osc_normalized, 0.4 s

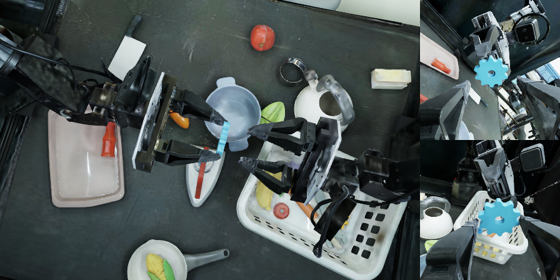R 82 10 230, 1 100 -4, 96 0 29, 51. L 85 62 238, 2 -100 -1, -57 -2 82, 59. Camera 171 14 753, -16 -3 -99, -23 97 1

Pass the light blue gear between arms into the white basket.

[0.008, -0.003, -0.002, -0.012, -0.006, -0.007, -0.55, 0.005, 0.011, -0.009, 0.017, -0.007, 0.015, -0.99]
